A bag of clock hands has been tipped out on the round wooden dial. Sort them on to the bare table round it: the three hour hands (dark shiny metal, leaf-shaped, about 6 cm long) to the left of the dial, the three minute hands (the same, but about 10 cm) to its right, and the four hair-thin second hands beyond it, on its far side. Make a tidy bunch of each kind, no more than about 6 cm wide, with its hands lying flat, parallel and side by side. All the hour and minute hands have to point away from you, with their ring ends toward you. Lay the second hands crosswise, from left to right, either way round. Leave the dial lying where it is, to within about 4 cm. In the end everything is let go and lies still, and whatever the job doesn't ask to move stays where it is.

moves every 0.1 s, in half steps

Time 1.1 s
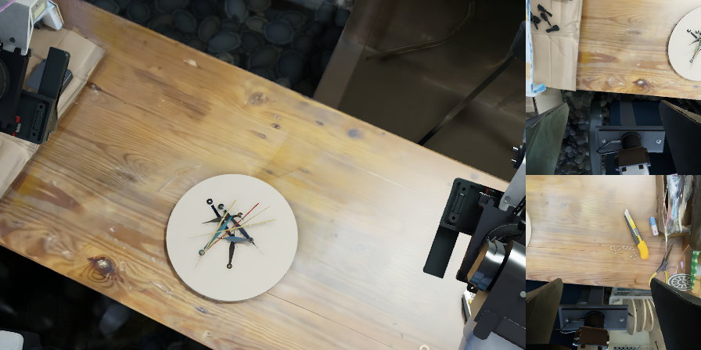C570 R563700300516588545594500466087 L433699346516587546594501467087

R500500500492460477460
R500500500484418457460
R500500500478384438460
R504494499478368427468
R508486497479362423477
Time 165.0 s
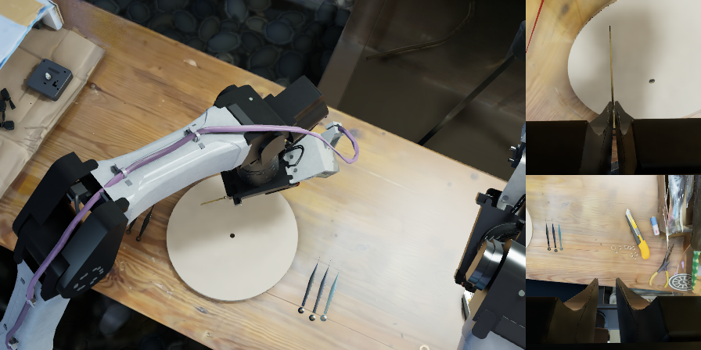C570 R562700300516588545594500466017 L494764343504600502522501403001

L527520565498560507500
L529520564498560505500
L529522562498560505500
L527524563496560506500
L525530557496560506500
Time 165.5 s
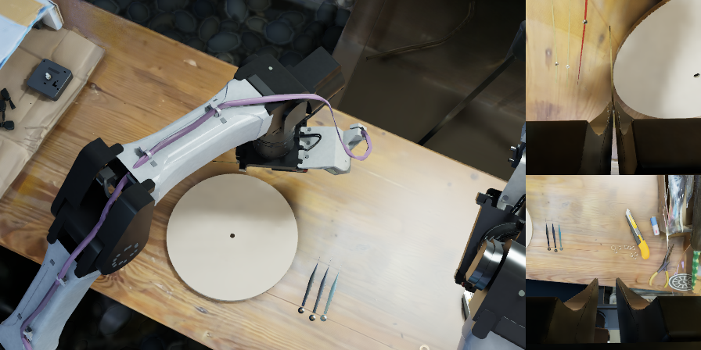C570 R562700300516588545594500466017 L498764354501600500487501401001

L523534553496560506500
L517548534495544504500
L511554519497528503500
L505556509497514503500
L503556501495508504500
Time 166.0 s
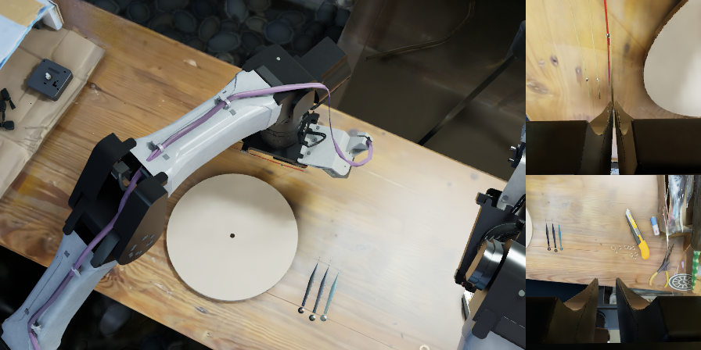C570 R562700300516588545594500466017 L501766361501600502467502406001

L496562495494504506500
L495564493492502507500
L495560491492502507500
L495560491491502505500
L494560489491502505500
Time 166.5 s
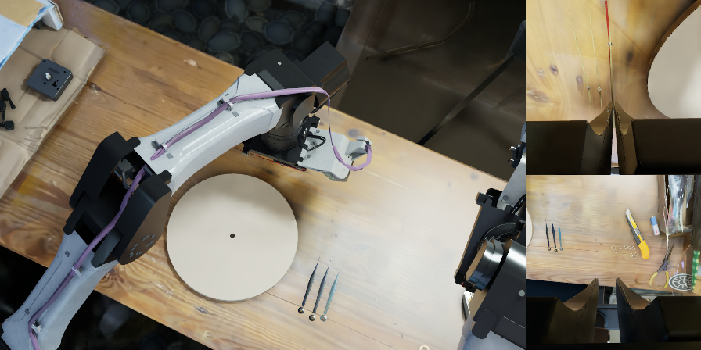C570 R562700300516588545594500466017 L501770361501600502466502406001

L492558490492502507500
L494550489491500505500
L495546491491500505500
L495546491491500505500
L495544491491500505500
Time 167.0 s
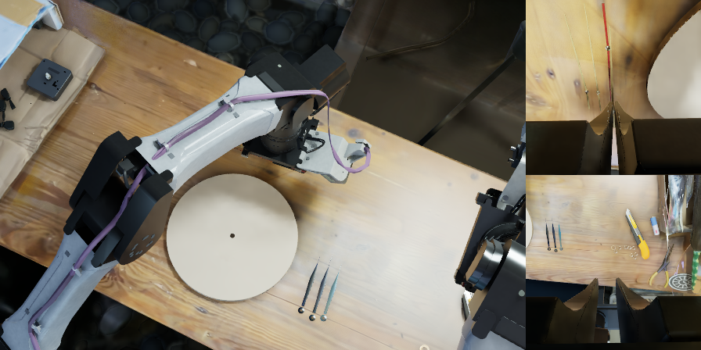C570 R562700300516588545594500466017 L501771361501600502465502406001

L495544491491500505500
L495538491493500505500
L497524492
L501508496
hold
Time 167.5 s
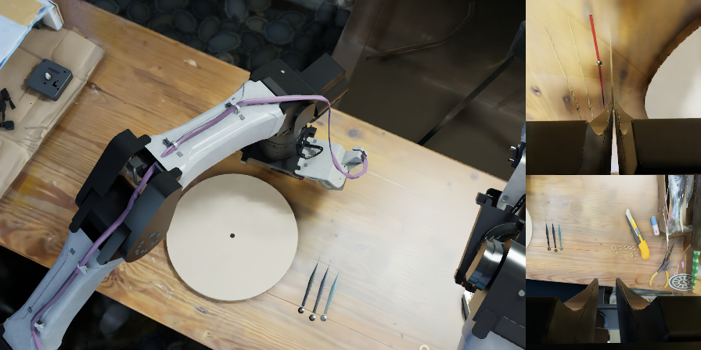C570 R562700300516588545594500466017 L500776360498600499465498406001

hold
hold
hold
hold
hold
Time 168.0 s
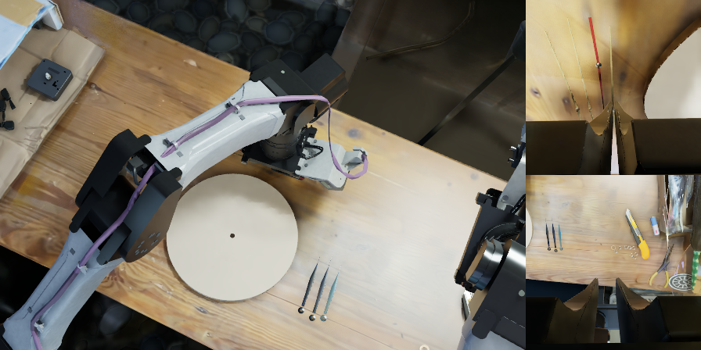C570 R562700300516588545594500466017 L500777360499600498465498406001

L502498499500500500511
L502498499500500500511
L503498501500500500507
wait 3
L506474504505500496500
L510450509507500491500
L506422506510500488500
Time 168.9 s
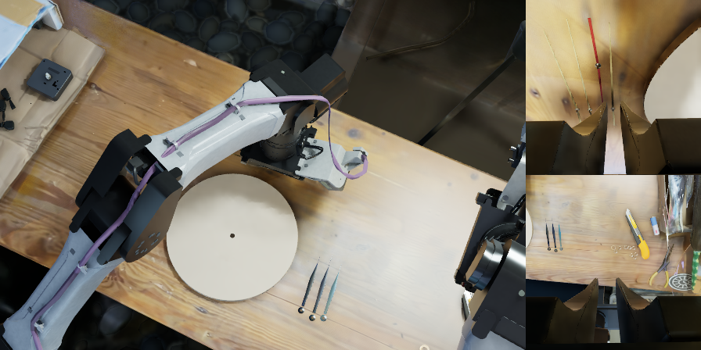C570 R562700300516588545594500466017 L500777359498600498465498406012

L504396505514500486500
L481386500515490484500
L453394494516480486500
L427414486513472489500
L441444489511474494500
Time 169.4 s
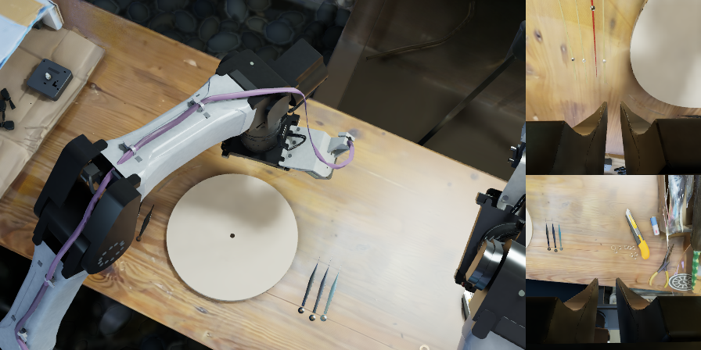C570 R562700300516588545594500466017 L493762358505600504472505404012

L440448487509474495500
L435446485511470494500
L422434483512466493500
L440438494512472493500
L429426492514466493500
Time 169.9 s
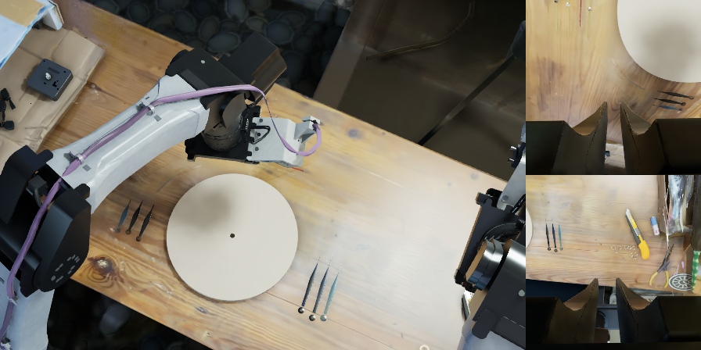C570 R562700300516588545594500466017 L482755355507600507488508401012

L408420482514458493500
L387404477516450492500
L386388477517446489500
L389386474517446488540
L393392475515448488540
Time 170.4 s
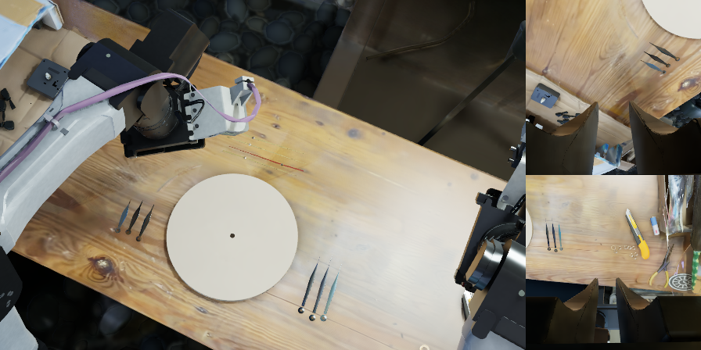C570 R562700300516588545594500466017 L462736352510598517518515403040

L401400474513448489540
L413404478512448487536
L431404486515448484528
L442402493519448481511
L454410491518448479500
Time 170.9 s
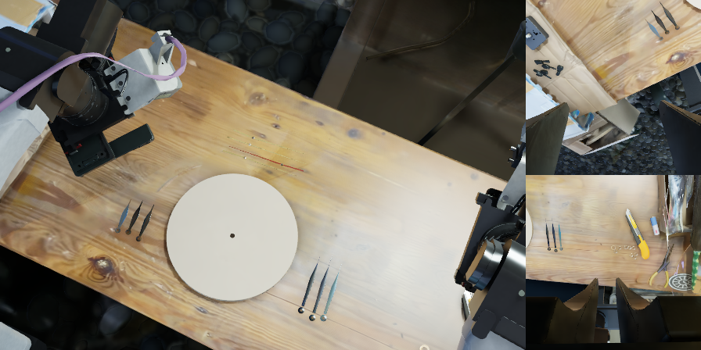C570 R562700300516588545594500466017 L445721348510597524548516414087

L461418491517448477500
L469428490517450477500
L473434489516450475500
L476436485515450476500
L476434485514448474500
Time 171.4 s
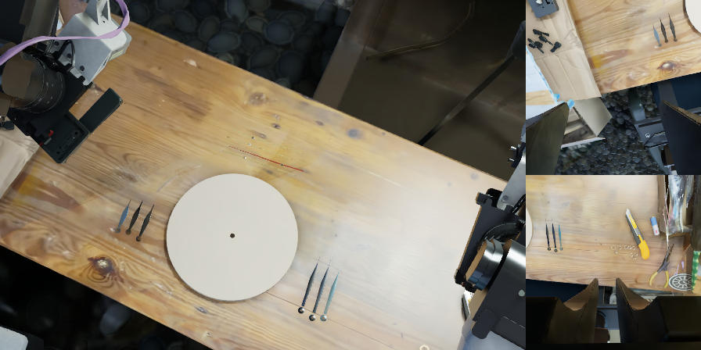C570 R562700300516588545594500466017 L438711348512594533574513434087

L476434487516448473500
L476434487515450471500
L477434485515450471500
L479436484515452471500
L488450485512466479500
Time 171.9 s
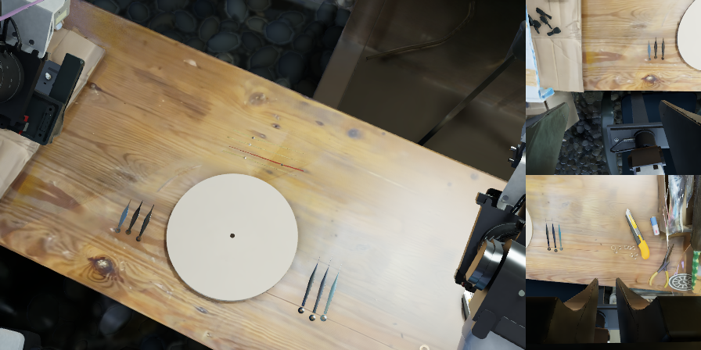C570 R562700300516588545594500466017 L433703348515590542591504459087

L495462485510478486500
L500472487507488491500
L500476487508492493500
L498476490509494495500
L498476490509494497500
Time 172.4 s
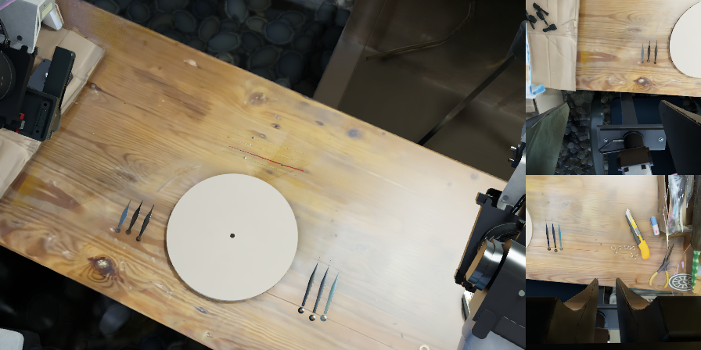C570 R562700300516588545594500466017 L433701347516589543594500465087

L497478491508496497500
L498486494
L499496498
L500502500
hold
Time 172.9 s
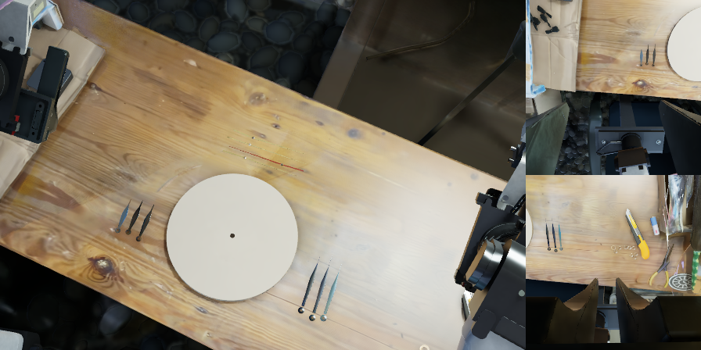C570 R562700300516588545594500466017 L433698346516587546594500467087

hold
hold
hold
hold
hold
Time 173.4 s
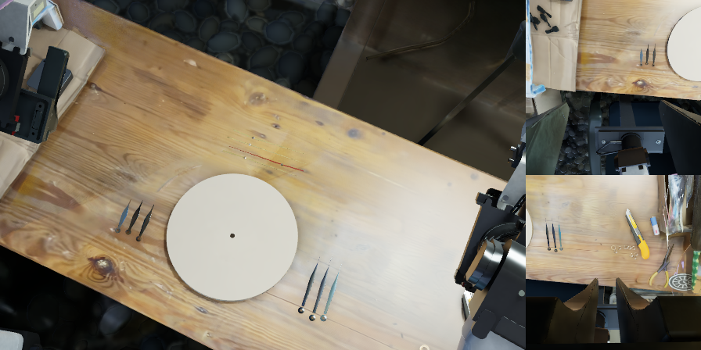C570 R562700300516588545594500466017 L433698346516587546594500467087

hold
hold
hold
hold
hold
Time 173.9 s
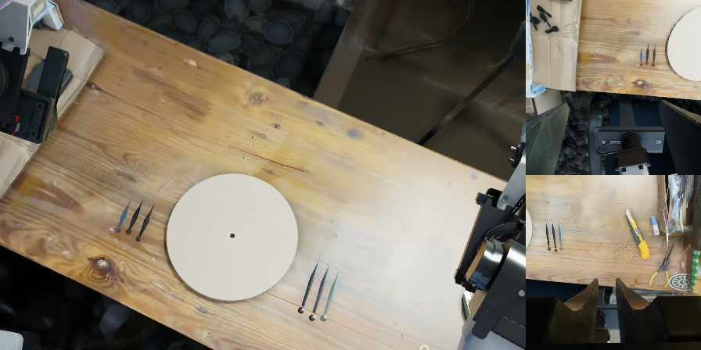C570 R562700300516588545594500466017 L433698346516587546594500467087

done
